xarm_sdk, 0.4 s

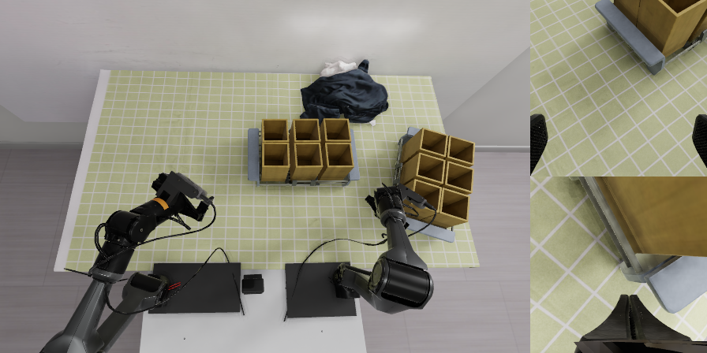R 186 -444 69, -3 -38 -93, -74 -62 28, 0. L 241 150 250, 56 -43 -71, -61 -79 -1, 99. Camera 3 0 982, 35 -5 -94, -4 -100 4
right.set_servo_cartesian([185.8, -444.0, 68.8, 163.4, -14.8, -45.8])
right.set_gripper_position(0)
left.set_servo_cartesian([241.1, 150.0, 249.5, -179.5, -44.8, -37.9])
left.set_gripper_position(845)

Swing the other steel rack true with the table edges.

right.set_servo_cartesian([168.9, -466.9, 63.0, 163.1, -15.4, -44.0])
left.set_servo_cartesian([241.1, 150.0, 249.7, -179.5, -44.9, -37.9])
left.set_gripper_position(850)
